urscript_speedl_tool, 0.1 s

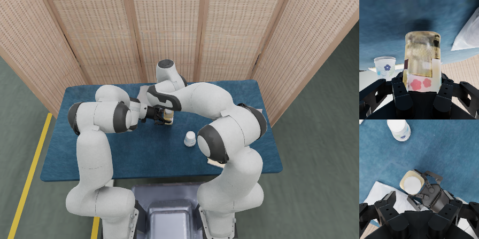R -66 995 685, -4 100 1, -83 -3 -56, 85. L -51 1137 705, 91 41 3, 5 -19 98, 55. Camera 1225, 1 86 52, 100 -1 0

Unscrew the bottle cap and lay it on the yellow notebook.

speedl(in_tool([0.002, 0.002, -0.003, 0.00, 0.00, 0.00]), a=5) # right
rq_move(0) # right
speedl(in_tool([0.049, -0.006, 0.018, -0.09, -0.03, -0.29]), a=5) # left
rq_move(135) # left
